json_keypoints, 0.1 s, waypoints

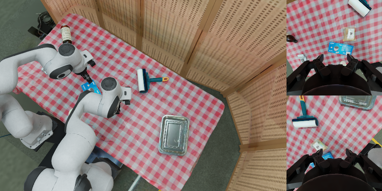R 389 -113 223, 0 -2 -100, -79 -62 1, 85. L 398 137 255, 1 1 -100, -22 -98 -2, 85. Camera 219 -420 1451, 23 17 -96, 60 -80 0
{"right": {"points": [388.4, -110.4, 343.1, 430.3, -80.3, 222.7, 347.6, -145.0, 223.6]}, "left": {"points": [396.6, 135.7, 374.7, 386.3, 86.3, 253.9, 409.0, 188.5, 255.5]}}

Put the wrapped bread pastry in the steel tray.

{"right": {"points": [409.7, -72.3, 323.1, 445.4, -34.7, 202.9, 373.0, -110.8, 203.4]}, "left": {"points": [354.5, 180.0, 394.7, 341.6, 128.7, 274.9, 366.2, 230.7, 274.5]}}
